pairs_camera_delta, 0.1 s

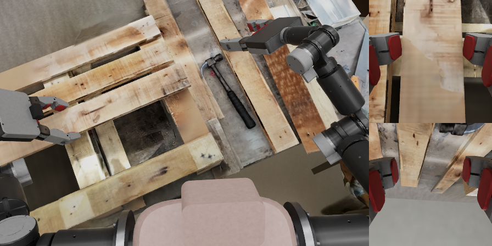R 189 -313 1187, -39 -24 89, -80 56 -20, 106. L -382 -5 1112, 47 7 88, 39 88 -28, 90. Camera 1213, -1 -31 -95

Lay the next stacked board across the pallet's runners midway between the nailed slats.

R: position x=+1 y=-2 z=-1 rotation rx=+0.2 ry=-0.2 rz=-0.2 | L: position x=+0 y=+5 z=+14 rotation rx=-0.1 ry=-0.1 rz=+0.0 grip=-49
